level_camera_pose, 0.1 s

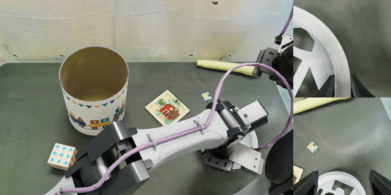R 382 500 383, 13 94 31, 92 -1 -39, 59. L 272 636 183, 35 93 -12, -39 3 -92, 18. Camera 713, 8 86 51, 100 -10 0
R596625346513594531592499461059 L568659296535593488461503408018

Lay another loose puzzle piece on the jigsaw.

R596625346513594531592499461060 L571667293537591482455500411013
